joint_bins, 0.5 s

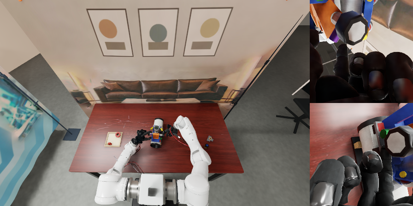R joints -45 -67 51 -62 -17 36 78, 451 -71 172, -57 82 -2, -5 -1 100, 47, tips -62 -126 167, -33 -178 166, -30 -151 102, -14 -149 95, -2 -130 70. L joints 79 -72 -63 -59 79 -39 72, 447 44 193, 9 -99 -10, 66 -2 75, 38, tips -31 133 202, -14 170 193, -1 133 118, 2 131 100, 14 126 83. Camera -71 -30 1282, 63 4 -77, 4 -100 -2

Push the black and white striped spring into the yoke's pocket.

128 128 128 128 128 128 128 129 128 128 128 128 128 128 128 128 128 128 128 128 128 128 128 156 159 108 76 101 121 86 206 108 112 130 112 148 133 128 128 128 128 128 128 128 128 128
